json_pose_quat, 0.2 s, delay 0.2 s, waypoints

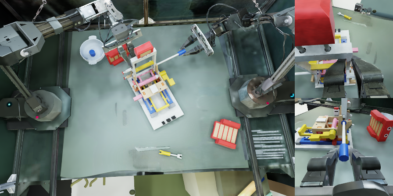R 199 -155 110, -37 86 -35, 91 41 2, 18. L 104 63 205, -77 -35 -53, -41 91 0, 8. Camera -204 20 861, 26 -1 -97, -6 -100 -1
{"right": {"position": [0.199, -0.155, 0.110], "rotation": [0.474, -0.442, -0.692, -0.319], "gripper": 0.018}, "left": {"position": [0.104, 0.063, 0.205], "rotation": [0.474, 0.181, -0.856, 0.101], "gripper": 0.008}}

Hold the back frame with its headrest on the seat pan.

{"right": {"position": [0.197, -0.150, 0.109], "rotation": [0.475, -0.447, -0.688, -0.319], "gripper": 0.000}, "left": {"position": [0.105, 0.063, 0.205], "rotation": [0.474, 0.182, -0.856, 0.101], "gripper": 0.000}}
